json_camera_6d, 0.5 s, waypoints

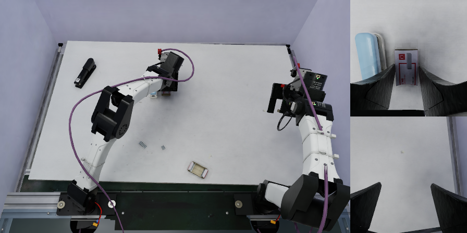R 388 -32 909, 12 -23 97, 98 17 -8, 94. L -40 -132 1136, -2 -16 99, 100 1 2, 43. Camera 948, 1 -49 -87
{"right": {"position": [0.388, -0.032, 0.909], "rotation": [0.143, -0.959, -0.243, 0.983, 0.167, -0.080], "gripper": 0.094}, "left": {"position": [-0.040, -0.132, 1.136], "rotation": [0.011, -0.987, -0.158, 1.000, 0.008, 0.025], "gripper": 0.043}}

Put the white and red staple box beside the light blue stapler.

{"right": {"position": [0.388, -0.032, 0.909], "rotation": [0.144, -0.959, -0.243, 0.983, 0.168, -0.079], "gripper": 0.094}, "left": {"position": [-0.034, -0.140, 1.134], "rotation": [0.003, -0.985, -0.171, 1.000, 0.000, 0.019], "gripper": 0.036}}
